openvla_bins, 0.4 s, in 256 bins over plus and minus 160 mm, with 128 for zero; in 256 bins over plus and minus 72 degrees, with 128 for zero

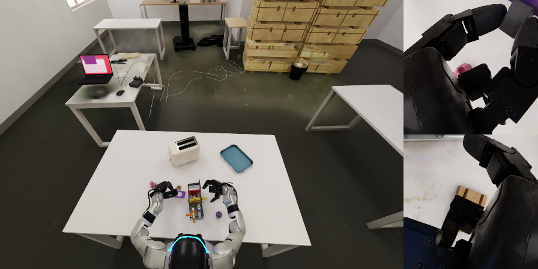R 33 372 1015, -61 76 21, -43 -55 71, 89, tips -3 30 132, -4 135 128, -40 44 61. L -193 376 1049, 49 59 64, 3 72 -70, 17, tips -2 -74 129, -2 -96 131, -41 -42 56. Camera 1088, 0 -67 -74

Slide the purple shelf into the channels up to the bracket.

128 128 128 128 128 128 255 128 128 128 128 128 128 128 128 128 134 119 125 128 115 115 0 128 128 128 128 128 128 128 128 128
